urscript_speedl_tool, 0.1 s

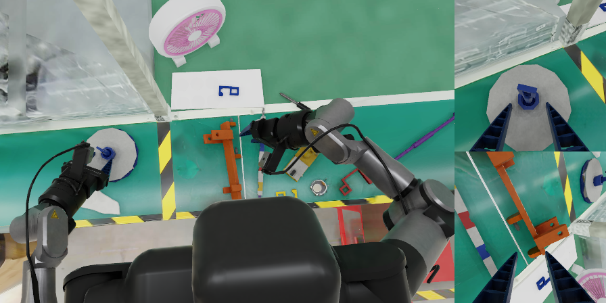R 60 1054 221, -60 80 3, -76 -58 28, 40. L -357 1077 162, 22 70 67, 95 0 -31, 49. Camera 1147, 0 99 17, 100 0 0

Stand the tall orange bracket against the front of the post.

speedl(in_tool([0.169, -0.008, 0.046, 0.20, 0.30, -1.00]), a=5) # right
rq_move(153) # right
speedl(in_tool([0.000, 0.000, 0.000, 0.00, 0.00, 0.00]), a=5) # left
rq_move(130) # left
